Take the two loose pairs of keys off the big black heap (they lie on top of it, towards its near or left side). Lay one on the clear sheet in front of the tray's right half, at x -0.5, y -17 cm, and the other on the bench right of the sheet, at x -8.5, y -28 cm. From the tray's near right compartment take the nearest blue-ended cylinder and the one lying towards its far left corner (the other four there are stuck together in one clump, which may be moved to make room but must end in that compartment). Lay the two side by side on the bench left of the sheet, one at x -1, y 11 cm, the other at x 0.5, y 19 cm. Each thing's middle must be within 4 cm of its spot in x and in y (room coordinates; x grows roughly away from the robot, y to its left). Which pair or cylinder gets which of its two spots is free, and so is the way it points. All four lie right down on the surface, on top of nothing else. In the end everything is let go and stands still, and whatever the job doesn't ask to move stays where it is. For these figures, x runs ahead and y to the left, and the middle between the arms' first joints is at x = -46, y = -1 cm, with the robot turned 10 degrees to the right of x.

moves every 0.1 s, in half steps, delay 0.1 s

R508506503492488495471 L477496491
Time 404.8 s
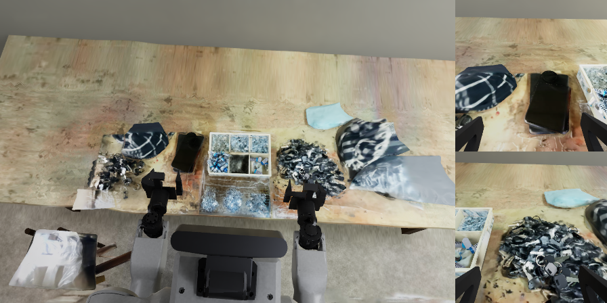C568 R566798343505536593600499495089e554787186 L446797352507535593600498494089e440787192

R519508509481476489471 L451498481
R537514514471460482484 L428498473
R552508523466450476500 L424500467
R549518521458438473500e740466585 L428498467
R557526520448430469500e776438611 L428496469
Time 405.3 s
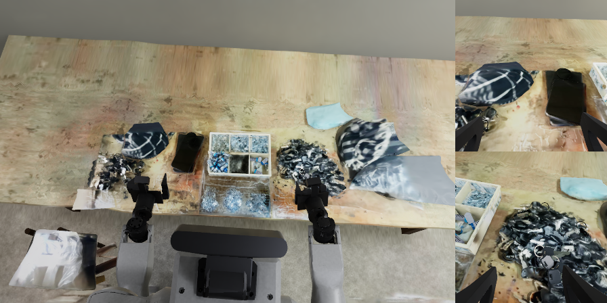C568 R569802344487553584598492520060e574786191 L432796347507535593600497494089e435784188

R570528524442420464500e810402640 L426496469
R582530525431410458500e836364675 L428496469
R596534526423400455500e848324710 L430496468
R612538525414392447500e848290744 L428496469
R622540522410388444500e827276762 L428494469
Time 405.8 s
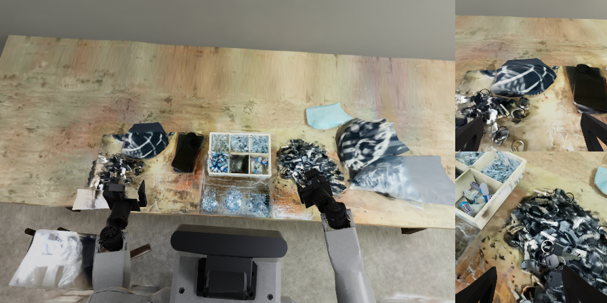C568 R568807347470567568587489549060e600781204 L413793340507535594600497494089e427780182

R636542519406388440500e798270773 L430496468
R651550518414402441500e757288750 L442498476
R667556517424418443500e715310721 L453500479
R673556515434436446500e676332685 L467500486e500498496
R669552513445450451500e640356651 L475504488e508502497
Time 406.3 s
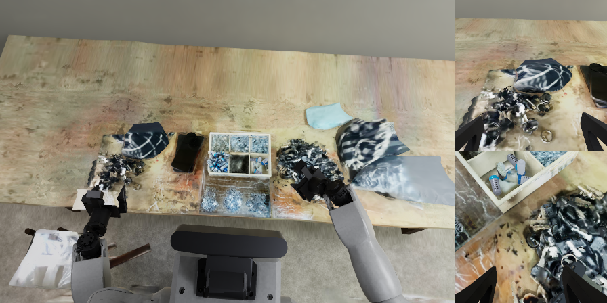C568 R565814350458582540563494577060e621770224 L400790335507534594600498493089e423776178

R657540512453464459500e610380621 L482504493
R637528511466474466500e582404591 L486502495
R613514513476484473500e558428562 L490500497
R581498515489494483500e536452538 L492502499e504502502
R543484519499500492500 L498504500e504504504
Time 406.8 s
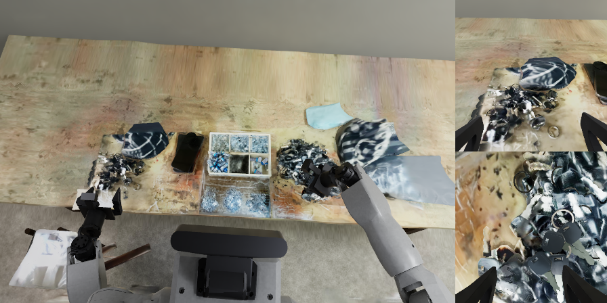C568 R584821350470594516549501587060e633758238 L398790334507534594600498493089e424776178

R507488510 L496502500
R496498498 L496502500
L494502500
R502494504 L496502500
R502496504
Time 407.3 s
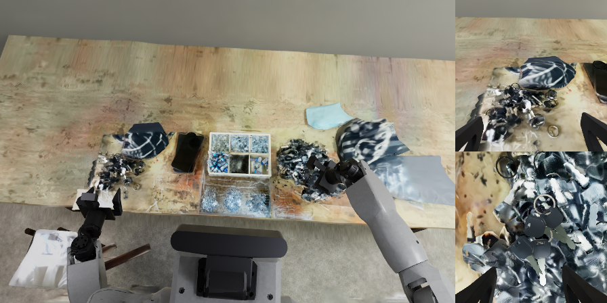C568 R585820351470594516549501587060e635756240 L398791333507534594600498493089e424777178

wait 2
R496510500
R492520503
R488526505
R488530505
R488524505
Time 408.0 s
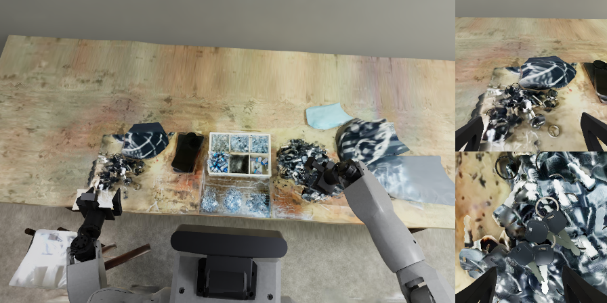C568 R583824351470594516549501587060e633758241 L398791333507534594600498493089e424777178

R492520507
R496514506
R496512506
R498506504
R500504504
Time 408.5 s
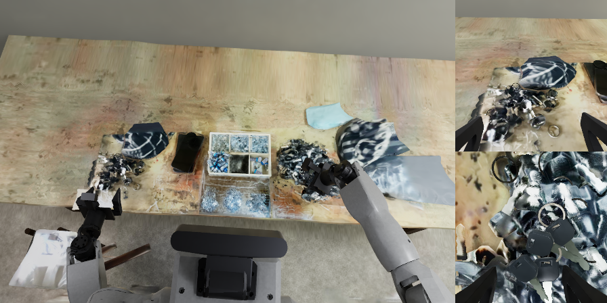C568 R581827352469594516549501587060e631760241 L398791333507534594600498493089e424777178

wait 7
R500502500
R498504500
R498504500
hold
hold
hold
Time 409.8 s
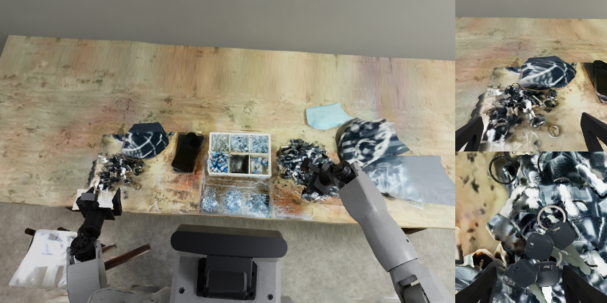C568 R581828352470594516549501587060e631761242 L398791333507534594600498493089e424777178

hold
R502500500502502500471
R502500500500502500471
R498500498500500502483
R498500498500500502483
R498502498500500500483
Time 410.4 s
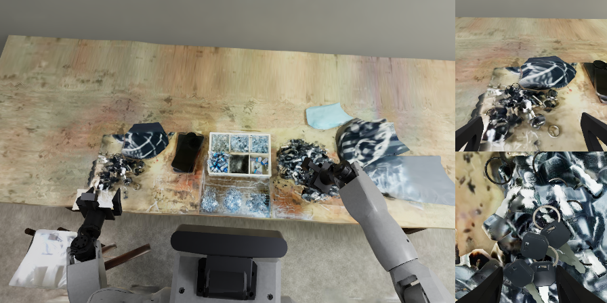C568 R581828353470594517549500587048e631760241 L398791333507534594600498493089e424777178

hold
hold
R505486486
R512472471
R493462458498496500490
R477460459498494498490
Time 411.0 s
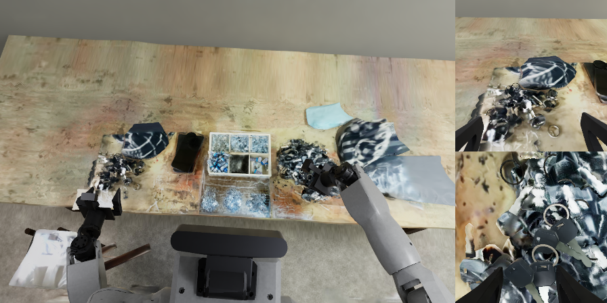C568 R582824349470594517549500587048e633759239 L398791333507534594600498493089e424777178

R431472452500478498490
R394488443500464498490
R386498441500462498490
R393494453500466498490
R422502473502474498490
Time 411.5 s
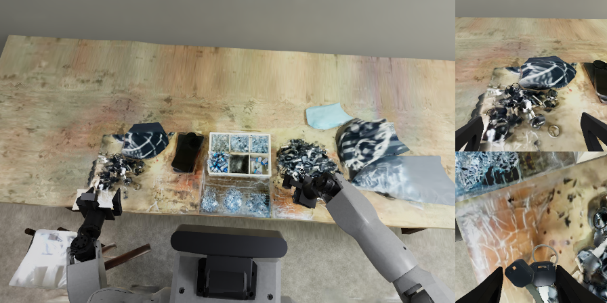C568 R559822333468595506525502597048e634758239 L398791333507534594600498493089e424777178

R443512486504482500490
R474530496504492500490
R492542501
R502540502
R502530500e483518491
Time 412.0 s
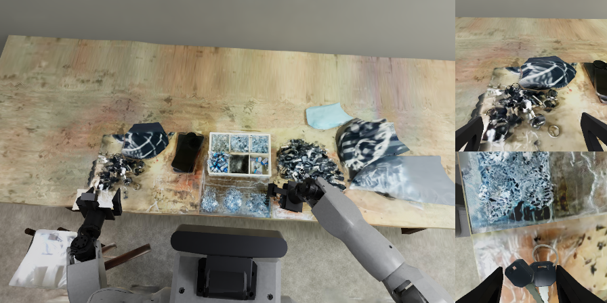C568 R552829332468595505517500598048e630761241 L398791333507534594600498493089e424777178

R500518500e486516493
R496514496
R498510496
R502504500
hold
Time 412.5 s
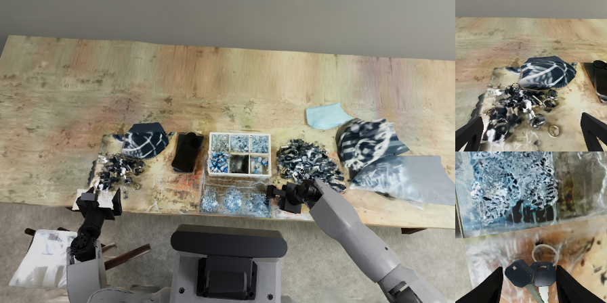C568 R551831332468594506517500599048e628764239 L398791333507534594600498493089e424777178

hold
hold
R502502502500498500524
R502502500500498500523
R502500500500500500518
hold
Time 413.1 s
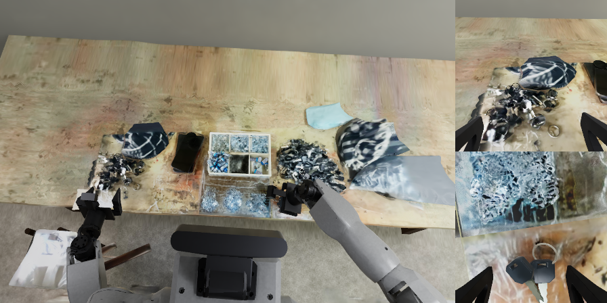C568 R551831332468594506516500599069e629763239 L398791333507534594600498493089e424777178

hold
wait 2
R510472499
R520442499
R541430521499492492500
R559436548501486484500
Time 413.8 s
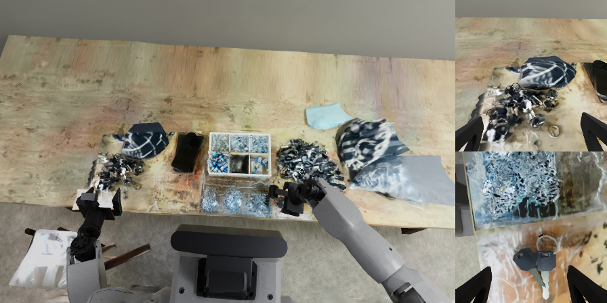C568 R554824331468595503514502599069e631760242 L398791333507534594600498493089e424777178

R578440591504478474500
R588442615504472470500
R590448618502470468500e496466600
R592448622502468466500e493466603
R579466609502474470500e490472589
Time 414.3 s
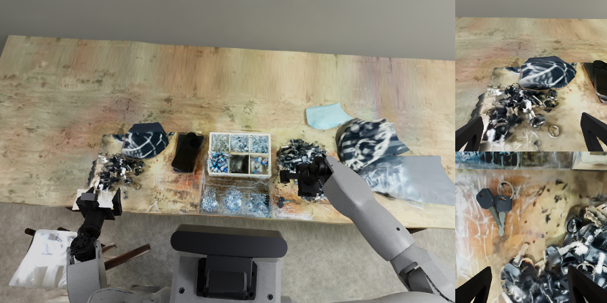C568 R569816347486599499497501600069e634753255 L398791333507534594600498493089e424777178

R562482594502478476500e487478575
R540500566503486486500e489488549
R516512535504496494500
R500516506
R496520494
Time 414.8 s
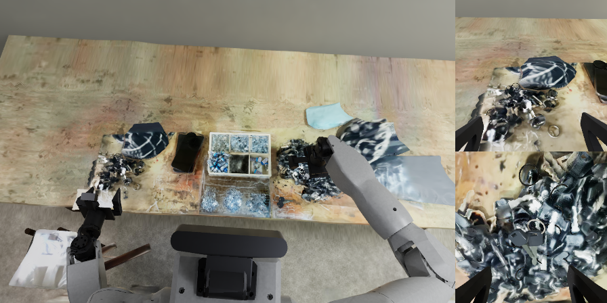C568 R578815360497600500487499599069e632750266 L398791333507534594600498493089e424777178

R496512498
R500504502
hold
hold
R498512500
R498526500
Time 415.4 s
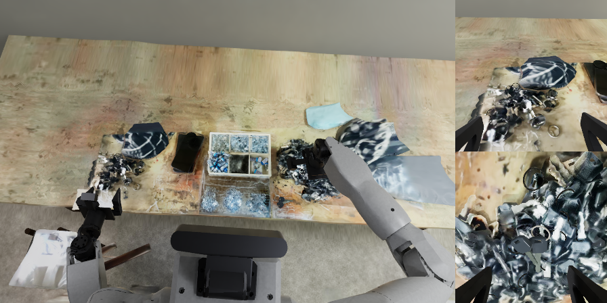C568 R577817360497600500487500599069e631751265 L398791333507534594600498493089e424777178

R498534496498502502500
R495536492
R496534494
R496532496
R496528498
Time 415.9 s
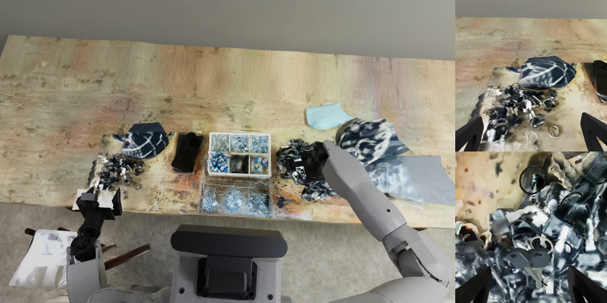C568 R577825359496600500488500599069e629754265 L398791333507534594600498493089e424777178

R496526498
R498520498
R498514498
R500508498
hold
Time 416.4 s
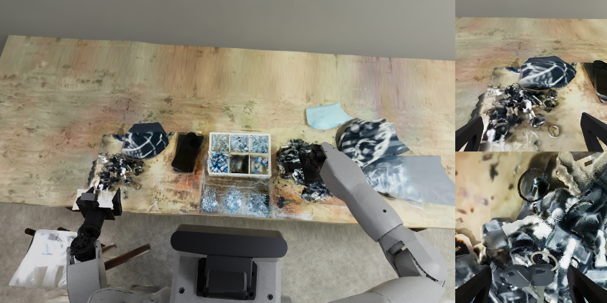C568 R577829359496600499488500599069e628755265 L398791333507534594600498493089e424777178

hold
hold
R498502498500500500461
R500502498500500500461
R500500500500500500475
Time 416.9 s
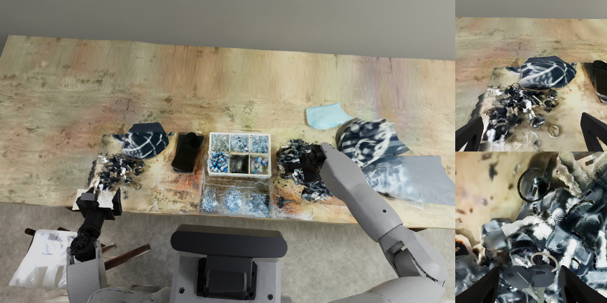C568 R577829359496600499488500599048e628755265 L398791333507534594600498493089e424777178

R500500500500500500484
R500500500500500500484
R500500500500500500484
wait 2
R496472498
R492442497
R467436484504502500490
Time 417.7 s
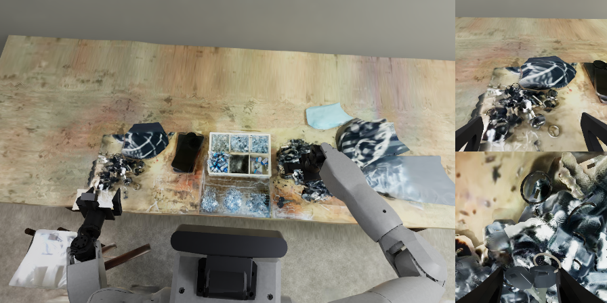C568 R575826357496600498487502599048e628755265 L398791333507534594600498493089e424777178

R449442481508506499490
R409468460510508501490
R380488444510508501490
R358504437510508503490
R350506442508508503490
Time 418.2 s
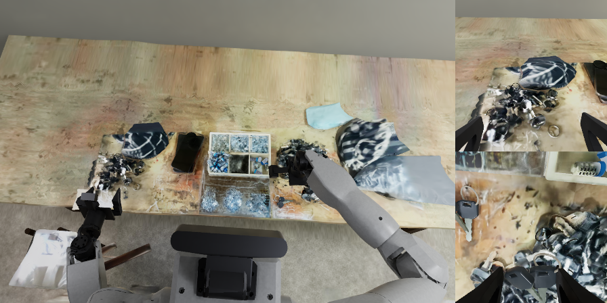C568 R554818348497600507496493600048e626758264 L398791333507534594600498493089e424777178

R354504469510508503490
R355504489510506503490
R378508506508504503490e409564520
R401514512506504504490e410564508
R443536510504504502490
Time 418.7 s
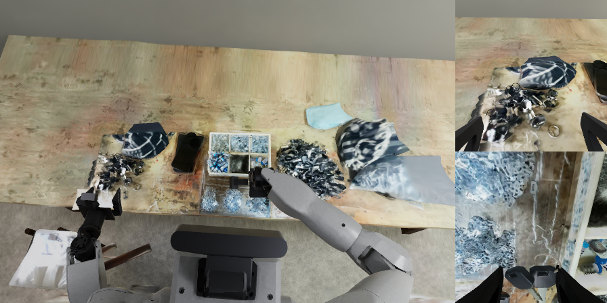C568 R523820347497598517501483598048e610770267 L398791333507534594600498493089e424777178

R472556494
R496546498e468532468
R504530504e468532468
R496520500
R489520489
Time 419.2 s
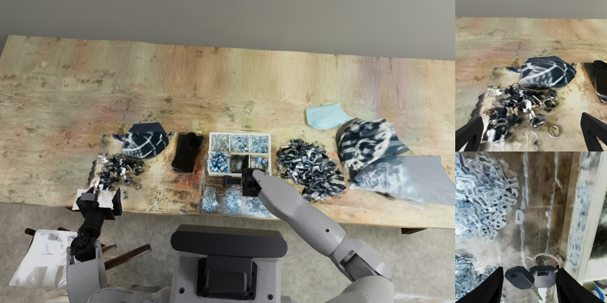C568 R521830347498599517503483599048e600778263 L398791333507534594600498493089e424777178

R496506498
Re487510489
Re489510489
hold
R496504494
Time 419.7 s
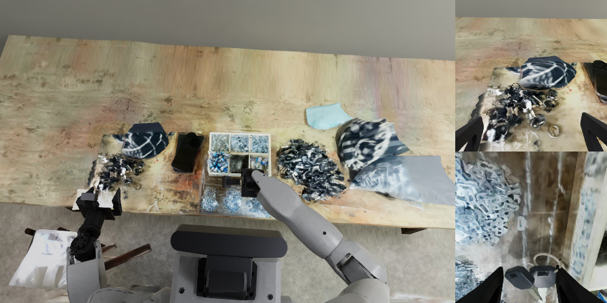C568 R520830347497599517503483599048e598780261 L398791333507534594600498493089e424777178

hold
hold
hold
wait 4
R500500500500500502514
R500500500500500502508
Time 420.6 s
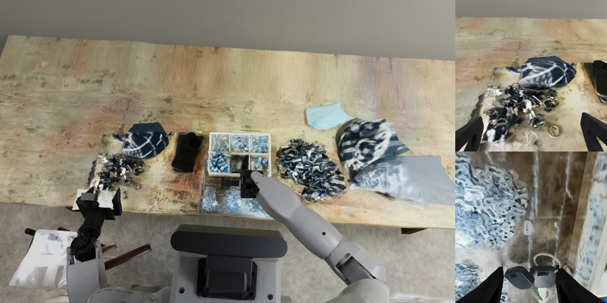C568 R520830346496599516502484599049e598780261 L398791333507534594600498493089e424777178

R500502498500500500505
hold
hold
hold
R500472500
R500444498
